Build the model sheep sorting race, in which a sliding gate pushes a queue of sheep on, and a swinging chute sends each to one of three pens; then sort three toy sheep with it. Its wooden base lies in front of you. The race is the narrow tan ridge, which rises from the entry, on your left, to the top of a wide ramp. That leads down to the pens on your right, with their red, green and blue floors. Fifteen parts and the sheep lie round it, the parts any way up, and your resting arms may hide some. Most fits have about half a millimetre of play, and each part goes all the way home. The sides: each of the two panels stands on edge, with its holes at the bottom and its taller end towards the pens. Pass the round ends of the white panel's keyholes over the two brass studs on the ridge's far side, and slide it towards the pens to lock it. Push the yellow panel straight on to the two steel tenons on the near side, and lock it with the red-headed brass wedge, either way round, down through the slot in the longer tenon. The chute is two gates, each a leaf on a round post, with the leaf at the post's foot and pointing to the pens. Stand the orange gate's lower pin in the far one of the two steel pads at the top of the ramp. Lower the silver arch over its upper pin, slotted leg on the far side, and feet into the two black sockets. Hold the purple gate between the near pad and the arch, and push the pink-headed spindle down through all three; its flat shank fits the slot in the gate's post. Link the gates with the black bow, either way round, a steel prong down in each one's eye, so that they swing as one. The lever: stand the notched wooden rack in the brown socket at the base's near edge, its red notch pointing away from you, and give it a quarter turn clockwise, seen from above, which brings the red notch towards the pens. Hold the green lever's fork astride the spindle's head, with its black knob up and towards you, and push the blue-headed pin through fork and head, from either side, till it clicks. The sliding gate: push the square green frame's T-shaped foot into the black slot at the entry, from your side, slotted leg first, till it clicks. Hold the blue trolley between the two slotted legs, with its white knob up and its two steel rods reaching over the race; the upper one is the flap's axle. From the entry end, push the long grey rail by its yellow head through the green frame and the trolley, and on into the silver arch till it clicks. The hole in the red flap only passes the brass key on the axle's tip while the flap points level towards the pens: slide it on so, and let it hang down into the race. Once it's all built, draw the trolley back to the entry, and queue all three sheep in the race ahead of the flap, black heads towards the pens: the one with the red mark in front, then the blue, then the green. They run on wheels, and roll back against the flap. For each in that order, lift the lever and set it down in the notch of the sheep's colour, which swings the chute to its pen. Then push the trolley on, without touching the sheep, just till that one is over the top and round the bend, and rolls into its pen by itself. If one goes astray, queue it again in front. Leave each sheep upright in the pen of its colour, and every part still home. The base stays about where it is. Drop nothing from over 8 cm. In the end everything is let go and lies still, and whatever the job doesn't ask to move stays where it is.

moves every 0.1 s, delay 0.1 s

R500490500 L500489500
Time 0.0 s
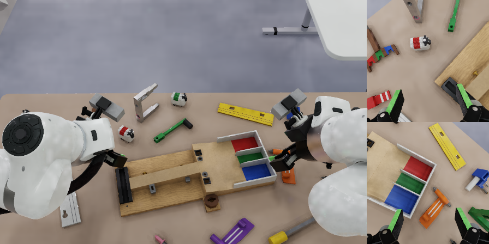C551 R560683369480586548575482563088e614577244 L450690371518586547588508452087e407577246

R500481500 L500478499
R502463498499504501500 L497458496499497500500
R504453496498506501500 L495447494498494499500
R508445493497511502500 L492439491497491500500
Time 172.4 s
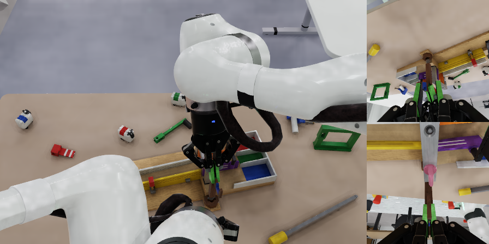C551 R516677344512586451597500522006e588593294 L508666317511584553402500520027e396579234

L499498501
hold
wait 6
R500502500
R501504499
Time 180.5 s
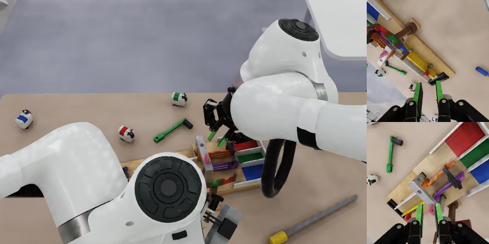C551 R516673373472596509590529467028e600580271 L489664328495592538470535411027e400580228

R485512547523465493500 L474496513497459487500
R485517545523465493507 L474496513497459488500
R484520543523464493500 L474496514497458488500
R485529539522465494500 L473495514497458488500
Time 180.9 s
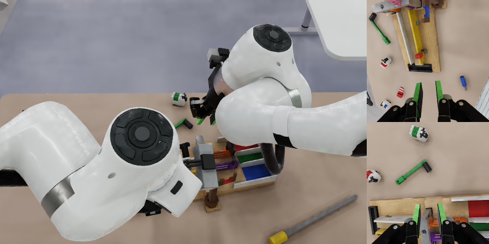C551 R510681392473592527594519529035e596586285 L477662334491595529536530412027e403580226

R487534535521467494500 L474496514497458489500
R492533521516477496500 L474497513497458490500
R495527510510485498500 L475496514498458490500
R498510502505493498500 L476496514498457491500
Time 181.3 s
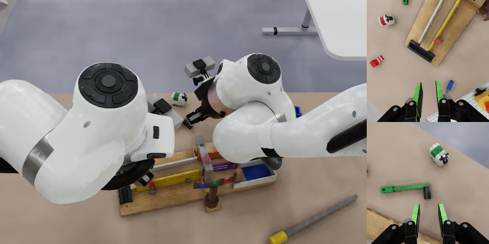C551 R507695402467587536578503562035e593592295 L467661339491597521582519446027e406580226

R497499500 L476496514497457491500
R497493500 L477496514497457492500
R498496499 L477497515497457493500
R500497500 L478497513496458494500
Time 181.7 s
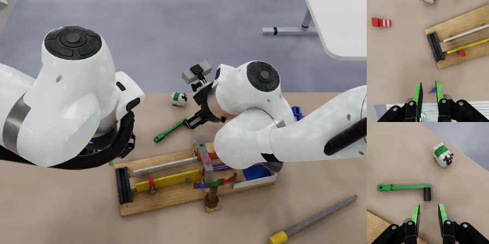C551 R507697402467587537576501565035e593593297 L456659345492599512599507509027e411579229

R499497500 L480496512496458493500
R498497499 L483496511497458494500
R498497499 L485497509497459495500
R498497499 L493499505496469497500
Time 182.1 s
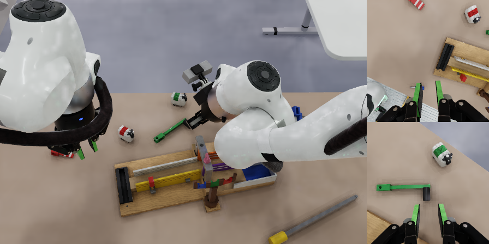C551 R507697402467587538576501565035e593593297 L447658350497600503574500567027e414579234

R499496500 L497499503497477497500
R499496500 L501499501499488499500
R499497499
R499498499
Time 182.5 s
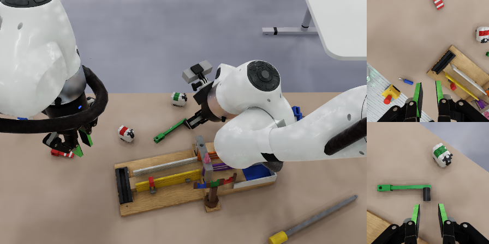C551 R507697402467587538576501565035e593593297 L445658352499600499553501585027e415578237

R499498499
R499498500
R499498500
R500498500
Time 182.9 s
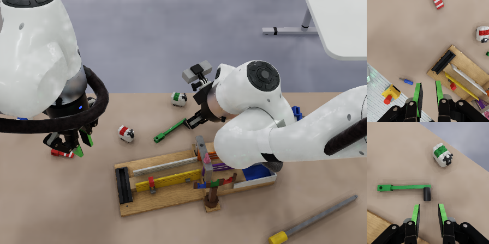C551 R507697402467587538576501565035e593593296 L445658352499600499553501585027e415578237

hold
R499498500
R499498499
R499498499
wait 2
R498502501501500500500
R495507503502500499500
R492514506503500499500
R490517509504500499500
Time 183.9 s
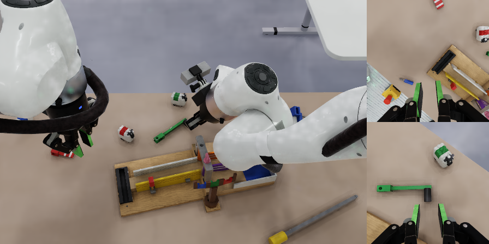C551 R505699402468586539576498565035e591594297 L445658351499600499553501585027e415578237

R492517510
R493515509
R494510508
R496507506
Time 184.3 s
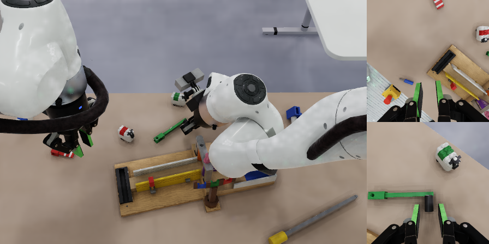C551 R503705405468586541576497565035e587598301 L445658351499600499553501585027e415578237

R497504503
R498503503
R498501503500500500465
R499501502500500500465
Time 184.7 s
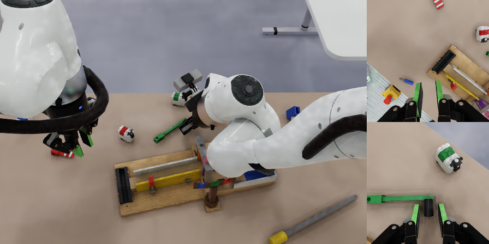C551 R502707407468585541576497565033e586600302 L445658351499600499553501585027e415578237

R499500500500500500467
R499500500500500500477
R499500500500500500484
R499500501500500500484
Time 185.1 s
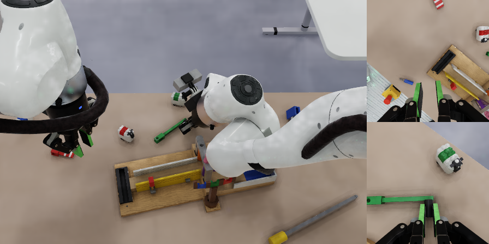C551 R502707407469586541576497565016e586600302 L445658351499600499553501585027e415578237

R499500501500500500484
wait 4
R500493500
R500486500
R501474499
R501468499
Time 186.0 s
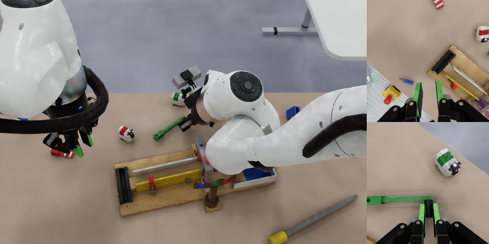C551 R502703407469585542576496565016e587599301 L445658351499600499553501585027e415578237

R501480499
R501495498
R500504499
hold
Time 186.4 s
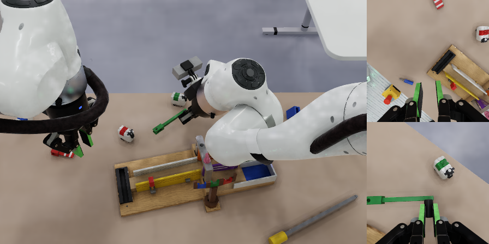C551 R502697407469586541576497565016e588596298 L445658351499600499553501585027e415578237

hold
hold
hold
R501495497496503502490 L502500499501510501500
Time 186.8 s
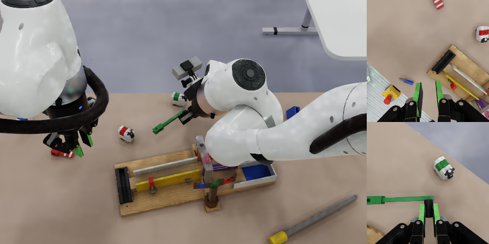C551 R502696407469586541576496565016e588596298 L445658351499600499553501585027e415578237

R502490495492507503490 L503499499502519502500
R504481486485514505490 L508497497503530503500
R504477478479518507490 L512496496504539504500
R506475468477519508490 L516495494504542505500
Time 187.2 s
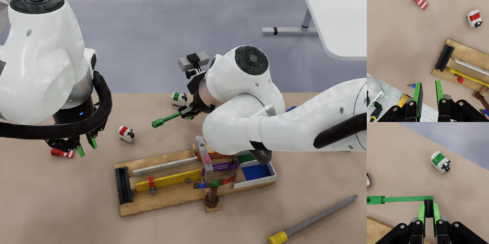C551 R503692403469590532585511551016e590593296 L448657351497600503580501561027e414579235

R508475466476520508490 L518495493504543506500
R509478462476521507490 L520494494503543507500
R509479461476521508490 L521494494503543507500
R510480460477521508490 L522494493502542508500
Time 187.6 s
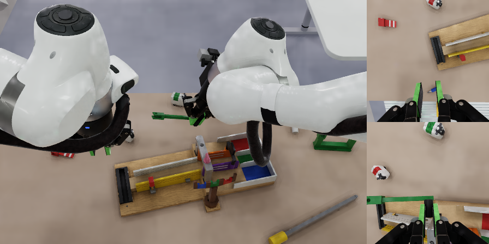C551 R506681388464593509593534515016e595587288 L457654348492599512600508499027e411579231

R510481459476521508490 L522493493503542508500
R509481458476521508490 L523493493503543509500
R510482459477521508490 L523493493502543509500
R511484459477522508490 L523493493502542510500
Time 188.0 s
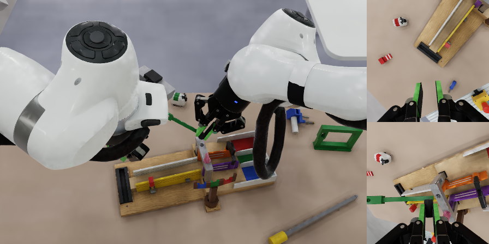C551 R510672369451586487584542466016e600582277 L468651344491597523571522433027e407579229

R510484458476522508490 L524493494503542510500
R509486460477521508490 L524493493503542511500
R510487461477521508490 L523493492503542512500
R509490462477522508490 L523492493503541513500
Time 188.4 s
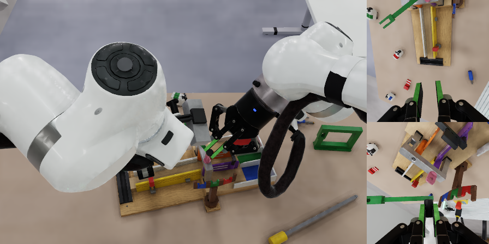C551 R514666352436573477562531428016e604578264 L479648341493594532511533406027e404579229

R509491463477522509490 L524493493504541513500
R508497468477522508490 L524493494504541513500
R507501472476522508490 L524494494504541514500
R504510483483516506490 L522493495505541515500
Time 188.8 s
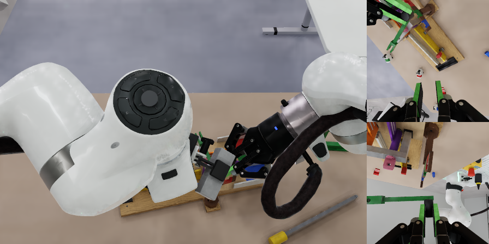C551 R517664339422558477535510407016e607576253 L488645338496592540454534418027e401579230

R502517492489510505490 L523494495505541515500
R500517499495505502490 L522495495505540515500
R500513501 L521495495506540516500
R499505501 L519495496507539516500
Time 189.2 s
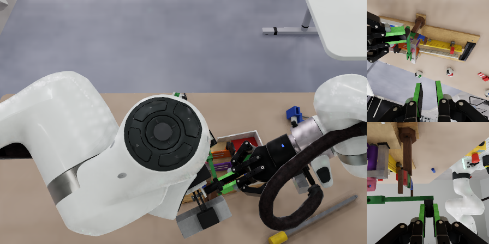C551 R518669336416551480523498403016e607576251 L498642335503588548409522465027e398579232

L516496497507538515500
L509498499506530512500
L504499500505522509500
L501499500503511505500
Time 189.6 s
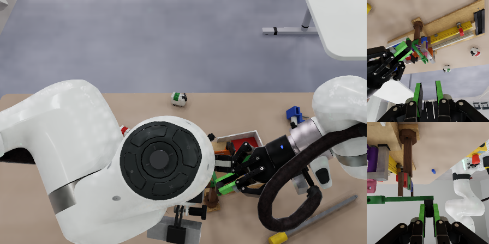C551 R518670336416551480523499403016e607576251 L504641333511584553402501519027e395579234

hold
hold
hold
R502501501500499500490
R504502501501498500490
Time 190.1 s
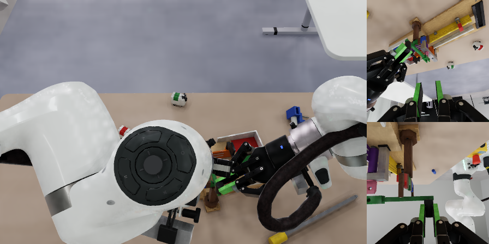C551 R518670336416551480523499403016e607576251 L504641334512584554402500521027e394580234

R504503501
R502503500
R501503499
R500504500
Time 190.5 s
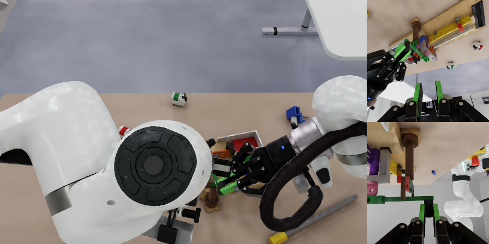C551 R518671336417551479524499403016e607576252 L504641334511584554402500521027e394579235

R500504500
R500504500
hold
hold
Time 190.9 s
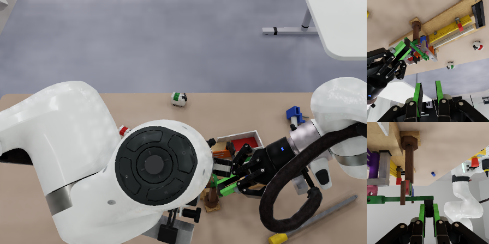C551 R519673336417551479524499403016e607576254 L504641334511584554402500521027e394579235

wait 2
R500502500
R499504500500499499490
R499505500
R500505500
R501504500
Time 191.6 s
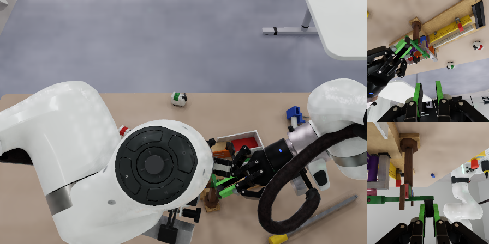C551 R518675336417552478525499403016e607577254 L504641334511584554402500521027e394579235

R501504500
hold
hold
hold
